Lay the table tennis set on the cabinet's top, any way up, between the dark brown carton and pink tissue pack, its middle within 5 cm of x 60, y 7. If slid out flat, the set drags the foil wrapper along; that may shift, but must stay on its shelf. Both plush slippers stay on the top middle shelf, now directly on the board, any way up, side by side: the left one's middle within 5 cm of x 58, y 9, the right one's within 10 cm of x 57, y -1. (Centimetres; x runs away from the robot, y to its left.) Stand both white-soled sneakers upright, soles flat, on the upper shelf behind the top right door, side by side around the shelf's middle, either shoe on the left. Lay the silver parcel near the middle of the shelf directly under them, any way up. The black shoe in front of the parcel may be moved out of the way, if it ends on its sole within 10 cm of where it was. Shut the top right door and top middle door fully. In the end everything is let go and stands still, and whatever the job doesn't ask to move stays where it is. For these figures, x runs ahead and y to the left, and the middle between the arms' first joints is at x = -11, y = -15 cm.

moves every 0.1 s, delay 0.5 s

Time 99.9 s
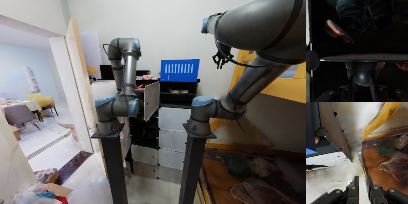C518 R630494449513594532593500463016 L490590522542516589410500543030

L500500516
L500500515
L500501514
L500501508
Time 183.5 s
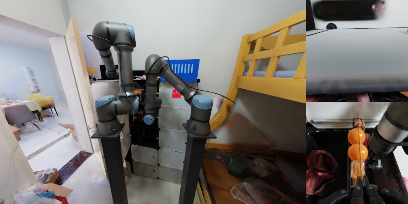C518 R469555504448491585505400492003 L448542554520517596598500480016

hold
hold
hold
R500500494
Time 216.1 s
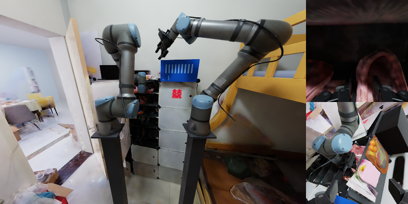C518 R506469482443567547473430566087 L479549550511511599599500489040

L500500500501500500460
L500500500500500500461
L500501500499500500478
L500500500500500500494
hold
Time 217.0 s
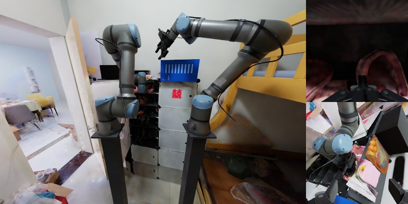C518 R506469482443567547473430566087 L479549550511511599599501489001

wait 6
L495499500500502500499
L489499500500503500499
L485498500500504500499
L486498500500504500499
L487497500500504500499
L488498499500503500499
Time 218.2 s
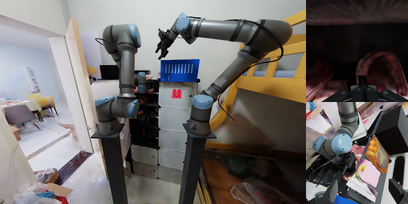C518 R506469482443567547473430566087 L479549550511511599599500489001

L491498499
L492499499500502500499
L493499500
L492500500500503500499
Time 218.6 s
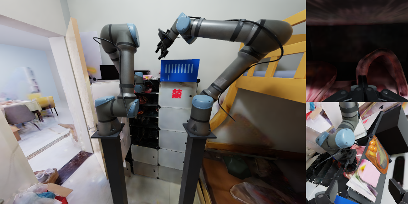C518 R506469482443567547473430566087 L474549550516511598599500484001

L494500500
L493500500500503500499
L495500499
L494500499
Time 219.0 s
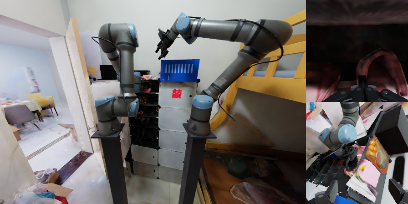C518 R506469482443567547473430566087 L471549550519511598598500481001

L496500499500501500499
L496499500
L497499500500502500499
L497500500
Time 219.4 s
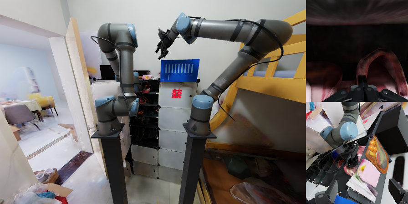C518 R506469482443567547473430566087 L468549550522511597598500478001

L497500500
L497500499
L497500499500501500499
L497500499
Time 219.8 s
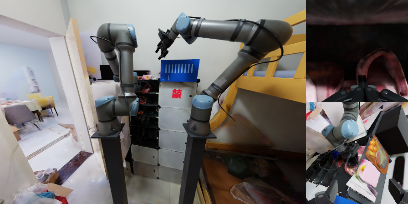C518 R506469482443567547473430566087 L467549550523511597597500477001

L497500500
L497500500
L497500500500501500499
L497500499
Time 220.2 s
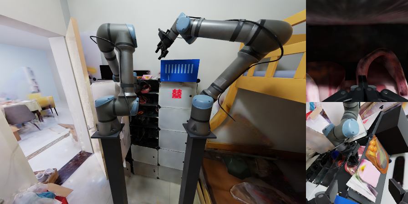C518 R506469482443567547473430566087 L466549550524511596597500476001

L497500499
L498500499500501500499
hold
hold
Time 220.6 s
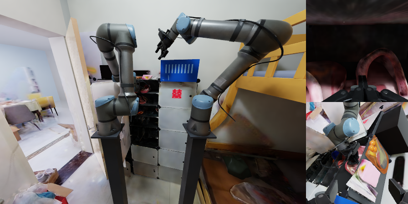C518 R506469482443567547473430566087 L465549550525511596597500475001

hold
hold
L500499500500500500539
L500499500500500500539
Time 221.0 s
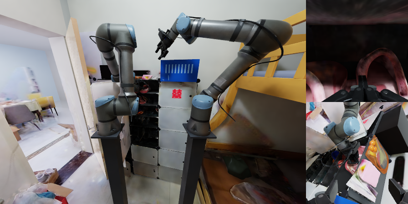C518 R506469482443567547473430566087 L464549550526511596596500474001

L500500500500500500538
L500500500500500500525
L500500500500500500512
hold
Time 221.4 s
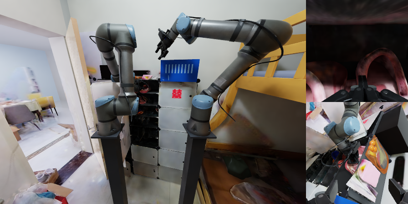C518 R506469482443567547473430566087 L464549550526511596596500473001

hold
hold
hold
hold
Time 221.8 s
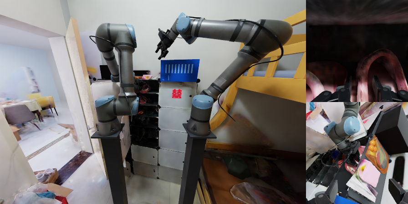C518 R506469482443567547473430566087 L464549550526511596596500473040

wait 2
L498499494
L497499488499500501500
L496498484
L496498484498499501500
L495498484498499500500
L495498484497499500500
L495498485
L496496485498500501500
L496495485497499501500
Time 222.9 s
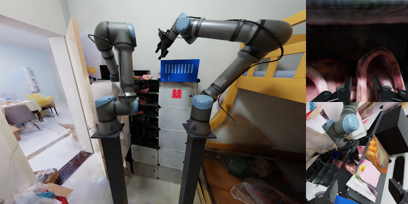C518 R506469482443567547473430566087 L463549546526512596596500473040

L495494485497499501500
L495494486497499501500
L495494485497500501500
L495493485496499501500
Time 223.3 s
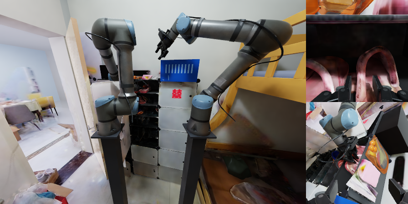C518 R506469482443567547473430566087 L461548541525515596597500474040

L496494488
L491484479494498502500
L487474469490498503500
L483462460486497504500
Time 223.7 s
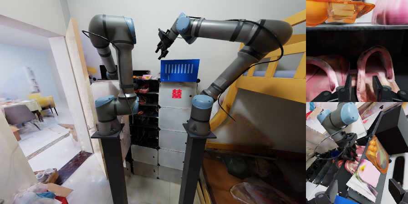C518 R506469482443567547473430566087 L460546535524519595597500475040

L483462461486497503500
L489475476491498502500
L495489490497499501500
hold
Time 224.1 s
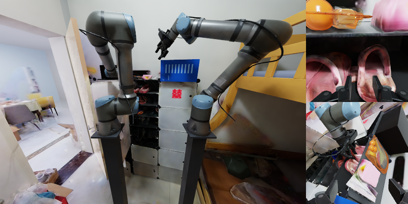C518 R506469482443567547473430566087 L458544531523523595597500476040

hold
hold
hold
L486484501497502500500
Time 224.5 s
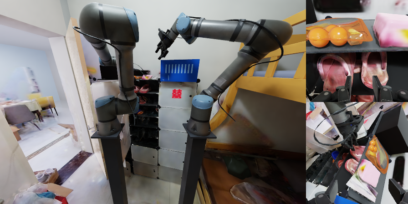C518 R506469482443567547473430566087 L453531517519539590598500480040

L472468502495503501500
L460453503494504502500
L461454503494505502500
L460455503493505502500
L459456503492505502500
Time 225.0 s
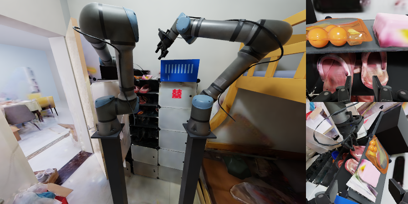C518 R506469482443567547473430566087 L452531517519539590598500480040

L457458502491506503500
L456459501491506503500
L455460500490507504500
L455461500490506504500
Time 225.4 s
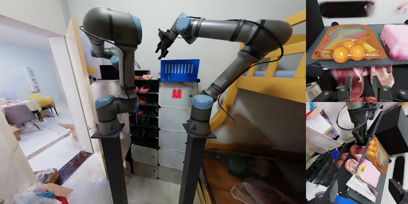C518 R506469482443567547473430566087 L440516518522546586597500475040

L453463497490507504500
L453464494490506504500
L453466486490507504485
L454468481490507505485
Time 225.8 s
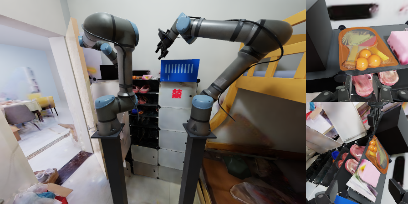C518 R506469482443567547473430566087 L425500518527556578595500468040

L454471476491507505473
L454471475491507505487
L454471474491507505475
L453471473491507505487
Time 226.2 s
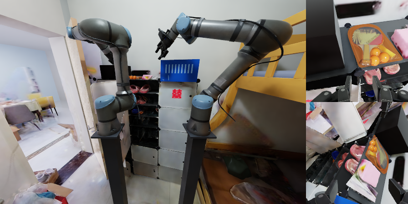C518 R506469482443567547473430566087 L408487517530567568592500460040

L470482483494504503488
L486493493497502501500
hold
hold
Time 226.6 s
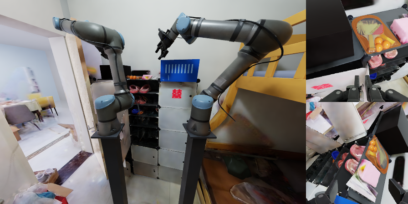C518 R506469482443567547473430566087 L394477509531575558588500453013

hold
hold
L499507501
L498524505499501501500
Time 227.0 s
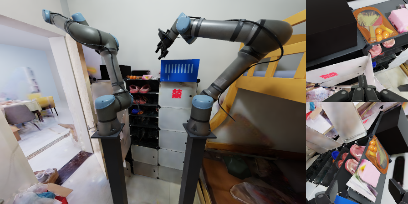C518 R506469482443567547473430566087 L383469503531581550585500448000

L497549509497502502500
L499571512496503503500
L502587511495504503500
L508596509495504504500
L513596505495504504500
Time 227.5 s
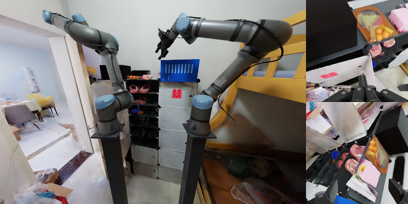C518 R506469482443567547473430566087 L382471503531581550585500447000

L517587501495503504500
L516570498496503503500
L512545497498502502500
L506520498
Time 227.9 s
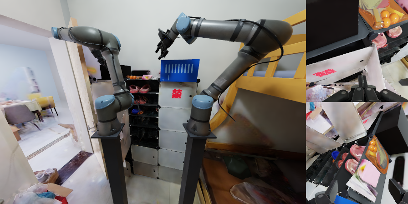C518 R506469482443567547473430566087 L382497507530584544583500444000

L502504499
hold
hold
hold
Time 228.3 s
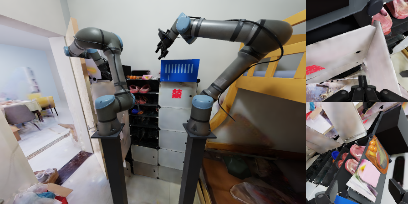C518 R506469482443567547473430566087 L387524508528588538581500441000

hold
L505500498500498500500
L510500495500496500500
L515500492500494500500
L514500492500494500500
L514500492500494500500
L514500492500495500500
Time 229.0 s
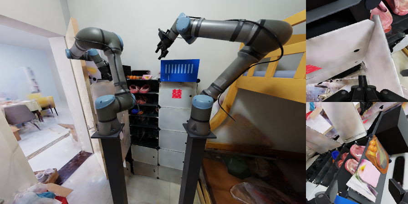C518 R506469482443567547473430566087 L388529507528588538580500440000

L515500492499495500500
L512501493499495500500
L512501494500495500500
L513501494500494500500
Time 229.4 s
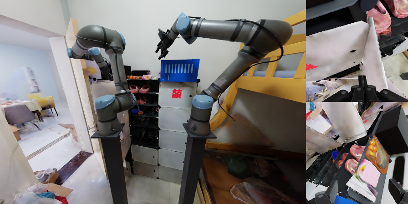C518 R506469482443567547473430566087 L393529505526588540584500446000

L515500493500494500500
L515500493500493500500
L515500493500493500500
L515500494500493500500
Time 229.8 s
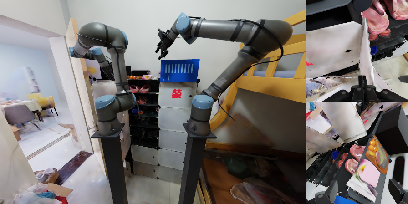C518 R506469482443567547473430566087 L398529502523588541587500451000

L511500495500495500500
L511500496500494500500
L513501497500492500500
L516501497500490500500
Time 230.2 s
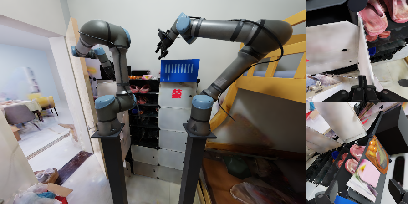C518 R506469482443567547473430566087 L403529500520588543591500458000

L516501497500491500500
L514500497500492500500
L514500498500493500500
L514500499500493500500
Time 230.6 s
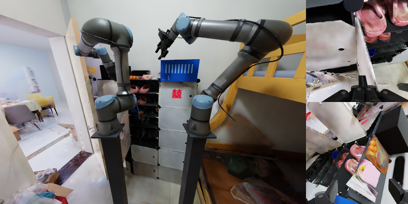C518 R506469482443567547473430566087 L408529498517588544594500465000

L516500500500494500500
L516500500500494500500
L517500499500494500500
L511501499500495500500
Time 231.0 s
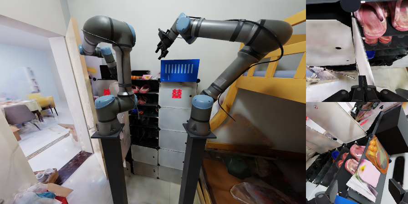C518 R506469482443567547473430566087 L413529497512588546597500476000

L511501501
L511501503501499500500
L516500503
L516500503502499500500
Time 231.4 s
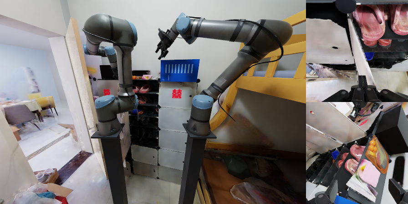C518 R506469482443567547473430566087 L419529497508588547599500483000

L517500503
L516500504
L516500503501499500500
L511501503
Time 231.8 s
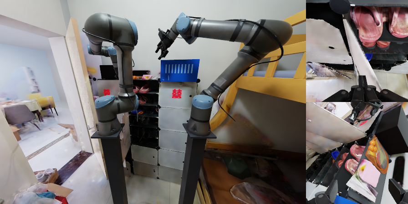C518 R506469482443567547473430566087 L423529497507588547599500486000

L512501504
L512501506501501500500
L515500508502501500500
L514500508
